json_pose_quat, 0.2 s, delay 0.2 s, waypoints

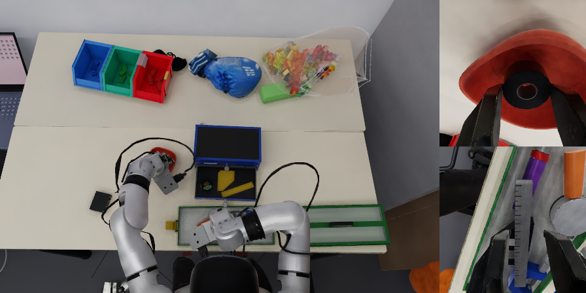R 189 4 69, 1 0 -100, 91 42 1, 26. L 400 195 35, 38 1 -92, -48 86 -19, 34. Camera 63 20 1018, 37 0 -93, 3 -100 2
{"right": {"position": [0.189, 0.004, 0.069], "rotation": [0.004, 0.539, 0.842, 0.006], "gripper": 0.026}, "left": {"position": [0.400, 0.195, 0.035], "rotation": [0.190, -0.264, 0.944, -0.049], "gripper": 0.034}}

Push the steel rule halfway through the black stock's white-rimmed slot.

{"right": {"position": [0.188, 0.003, 0.068], "rotation": [0.005, 0.538, 0.843, 0.006]}, "left": {"position": [0.398, 0.201, 0.032], "rotation": [0.187, -0.261, 0.946, -0.036], "gripper": 0.041}}
